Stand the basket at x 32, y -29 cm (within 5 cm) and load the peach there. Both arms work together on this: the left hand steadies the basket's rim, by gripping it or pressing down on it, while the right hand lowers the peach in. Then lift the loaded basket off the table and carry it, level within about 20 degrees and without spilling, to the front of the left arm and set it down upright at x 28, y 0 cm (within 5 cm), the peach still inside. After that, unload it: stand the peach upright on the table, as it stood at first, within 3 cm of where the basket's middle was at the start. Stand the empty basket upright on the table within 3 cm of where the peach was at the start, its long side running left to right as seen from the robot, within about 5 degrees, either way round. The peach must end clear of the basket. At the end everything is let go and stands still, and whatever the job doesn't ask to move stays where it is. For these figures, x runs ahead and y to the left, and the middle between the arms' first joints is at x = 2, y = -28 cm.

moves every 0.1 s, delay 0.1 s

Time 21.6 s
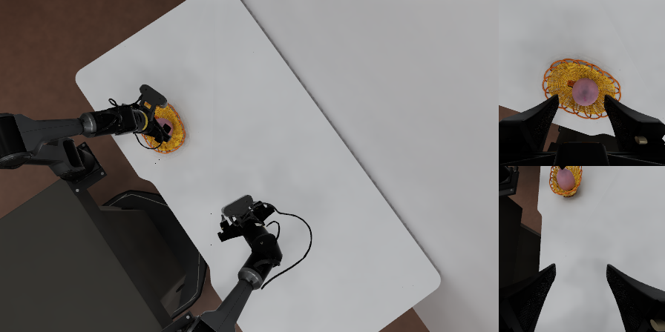C584 R485793254462583540585513552077 L425805315512597522584502446078

hold
L501509496
L503518492
L504528493
L502534496
L501530500
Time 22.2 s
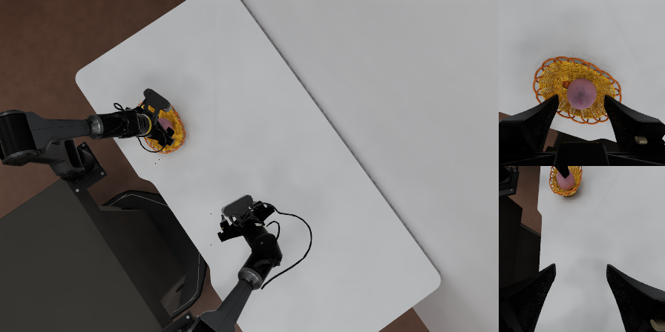C584 R485793254462583540585513552077 L427811313512597523584502446078

L501524502
L500517502
L499513502
L497508501
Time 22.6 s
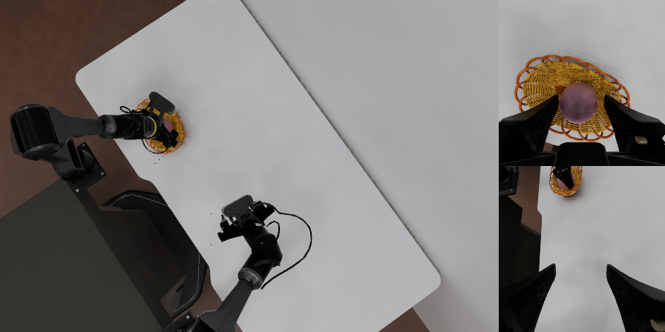C584 R485793254462583540585513552077 L429818314513597523584501445078

L495505501
L494503500500500501469
L494502500500500501469
L495502500500499501483
